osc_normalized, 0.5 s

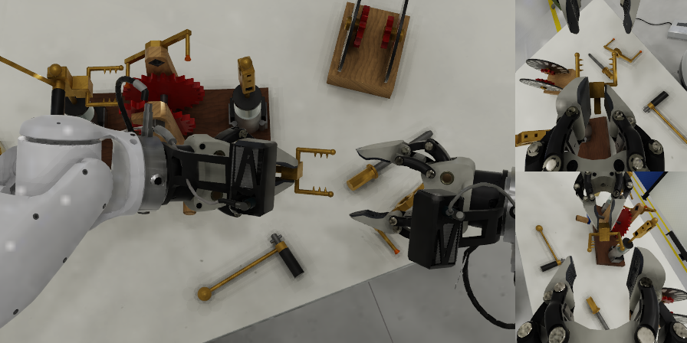R 391 -122 192, 48 84 -25, 82 -32 48, 64. L 433 -50 176, -11 -90 -42, -83 32 -46, 17. Camera 204 50 925, 30 -9 -95, -29 -96 0

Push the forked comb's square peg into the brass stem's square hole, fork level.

[0.016, 0.023, -0.001, 0.003, -0.004, -0.001, -0.02, -0.006, 0.007, 0.011, -0.013, -0.015, -0.017, 1.00]
